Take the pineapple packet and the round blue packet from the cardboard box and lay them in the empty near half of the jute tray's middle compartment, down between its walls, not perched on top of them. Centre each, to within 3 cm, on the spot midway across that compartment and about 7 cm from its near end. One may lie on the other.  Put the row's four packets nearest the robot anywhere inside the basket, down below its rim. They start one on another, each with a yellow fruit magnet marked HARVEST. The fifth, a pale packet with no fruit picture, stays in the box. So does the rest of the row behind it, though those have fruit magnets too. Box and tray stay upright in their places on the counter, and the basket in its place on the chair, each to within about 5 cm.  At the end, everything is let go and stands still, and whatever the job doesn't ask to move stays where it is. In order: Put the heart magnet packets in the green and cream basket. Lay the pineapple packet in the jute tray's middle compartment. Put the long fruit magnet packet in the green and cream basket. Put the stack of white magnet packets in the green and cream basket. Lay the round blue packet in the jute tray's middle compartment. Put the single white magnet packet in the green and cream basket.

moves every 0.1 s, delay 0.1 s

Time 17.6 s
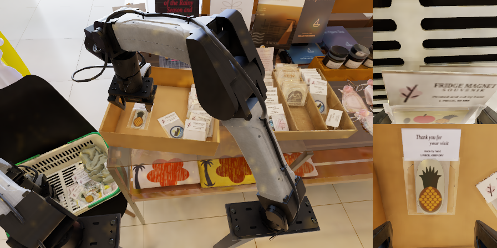C556 R470630351501600501600499491070 L376738310516598486586493550065

L497499502
hold
hold
hold
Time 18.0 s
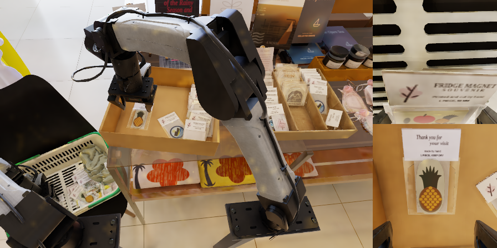C556 R470630351501600502600499491070 L375738311516598487586493550065

hold
hold
hold
R498514501500501500500 L500499500500500500514
R497528502500502500500 L500499500500500500512
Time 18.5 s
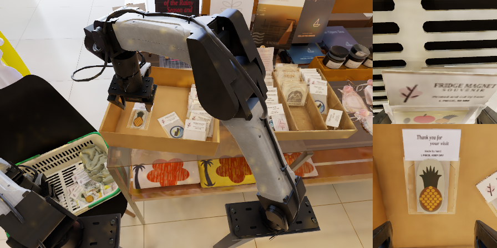C556 R470630351501600501600499491070 L375738310516598487586493550069

R496533503 L500499500500500500508
R494533505
R493530505 L502485500500501501495
R494530505 L503470501501501501495
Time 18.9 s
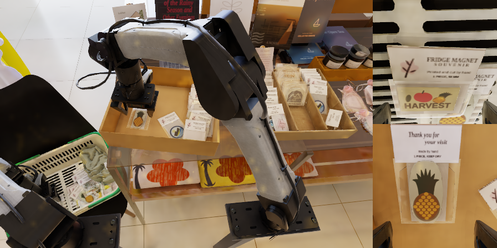C556 R470636350501600501600499491070 L375738310516598486586492550075

R495525504 L500470503
R496523504 L491461513504502505500
R497523503 L486456520506503508500
R498523502 L490458518506503507500
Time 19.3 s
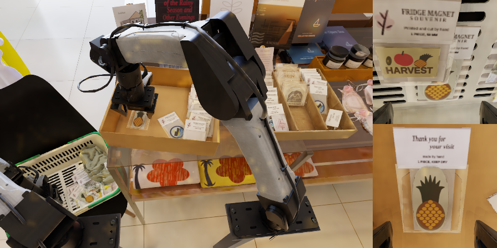C556 R470638351499600503600501491070 L381731307520597484586490550072

R498523501499502498500 L493458519507504508500
R498524501498502498500 L497459520508505508500
R499524501498502498500 L499461519508506507500
R500525500498502497500 L499458521508506507500
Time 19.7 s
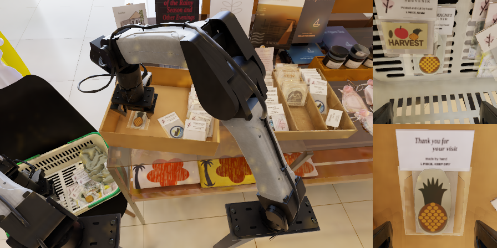C556 R469638351498600503600502491070 L385718307519597484588491548072

R500526500498502497500 L498457523510506508500
R500526500498502497500 L500460522509506507500
R501526500498502497500 L501458523510506507500
R501525500498502497500 L502458523510506507500
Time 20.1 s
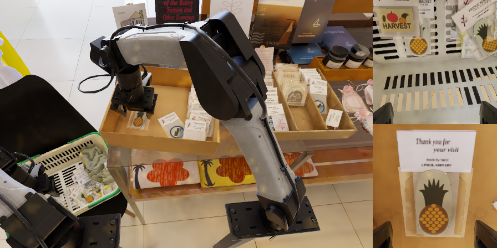C556 R469639351498600504600502491070 L387707308515598486590493543072

R501524500498502497500 L504460521510505506500
R500523500498502497500 L505459521510505505500
R500523500498502497500 L506457521510506505500
R501520500498502497500 L507461519509505505500
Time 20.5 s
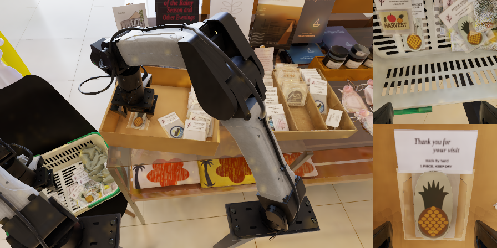C556 R469642351499600502600501490070 L391695310511599490592493540072

R500512500 L509458519509506504500
R499503501 L512457517508506503500
R499502501 L515460513507505502500
R499502501500501500495 L517458512507505502500
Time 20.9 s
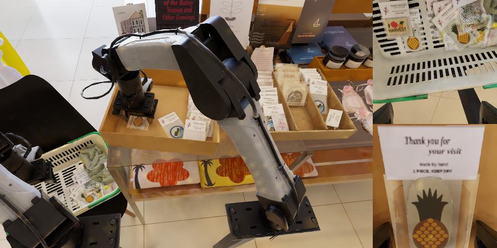C556 R469644351501600501599499490070 L393683313507600495594496535072

R499502501500501500495 L519458511507505501500
R500502501500501500492 L518462510506504501500
R500502501500501500492 L518460511506504501500
R501502500500500499492 L520459510506505500500
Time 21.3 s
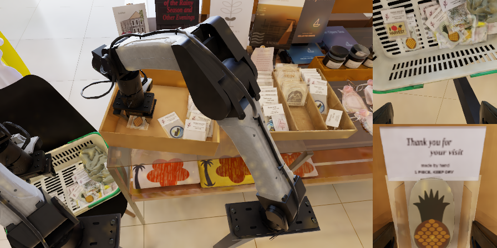C556 R469645351500600502599500489060 L396672315504600498595497530072

R500502500500500499492 L520462507505504500500
R501502500500500499495 L521460507506504500500
R501502500500500499495 L523459506505503500500
R501502500500500499506 L523463505505503499500
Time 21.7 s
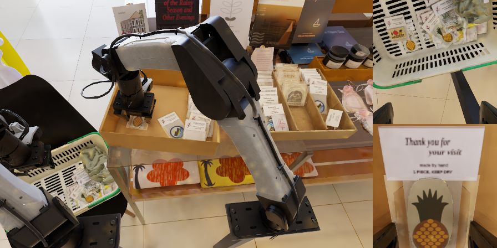C556 R469645351500600502599500489060 L401660317502600502597498525072

R501502500 L523461506505503499500
L524461505505503499500
L522465505504503499500
R503488500 L524458507506504500500
